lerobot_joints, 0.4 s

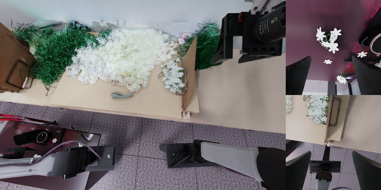R joints -10 86 111 -87 -6 -11, 279 -271 319, 48 1 -88, 3 -100 0, 87. L joints 93 170 121 -40 0 -1, -21 692 -210, 0 4 -100, 100 6 1, 86. Camera 52 2 564, 41 -3 -91, -3 -100 2
{"right_j1.pos": -10.5, "right_j2.pos": 85.9, "right_j3.pos": 110.7, "right_j4.pos": -86.8, "right_j5.pos": -5.6, "right_j6.pos": -10.5, "right_grip.pos": 100, "left_j1.pos": 92.6, "left_j2.pos": 169.6, "left_j3.pos": 121.4, "left_j4.pos": -39.7, "left_j5.pos": 0.2, "left_j6.pos": -0.7, "left_grip.pos": 99}

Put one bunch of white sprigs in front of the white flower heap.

{"right_j1.pos": -10.5, "right_j2.pos": 85.9, "right_j3.pos": 110.7, "right_j4.pos": -86.8, "right_j5.pos": -5.6, "right_j6.pos": -10.5, "right_grip.pos": 100, "left_j1.pos": 93.5, "left_j2.pos": 171.0, "left_j3.pos": 124.6, "left_j4.pos": -40.7, "left_j5.pos": -0.1, "left_j6.pos": 0.3, "left_grip.pos": 100}
